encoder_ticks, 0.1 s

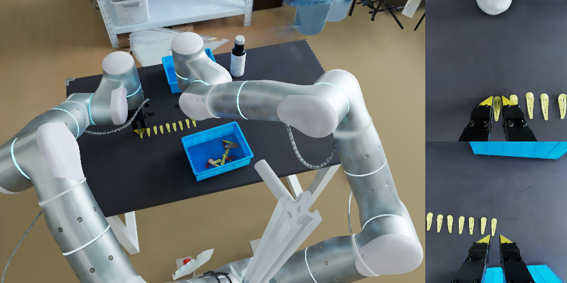R joints 50 -73 -28 81 -10 31 39, 654 24 57, -2 -2 -100, 6 -100 2, 13. L joints -15 -54 29 80 27 38 -12, 679 248 13, 0 0 -100, -4 -100 0, 12. Camera -108 146 1091, 52 -13 -85, -25 -97 0
2615,1221,1730,2973,1932,2400,2495,13,1874,1437,2379,2958,2350,2475,1912,12

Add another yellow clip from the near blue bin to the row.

2641,1329,1747,3091,1888,2423,2338,34,1874,1437,2379,2958,2350,2475,1912,7
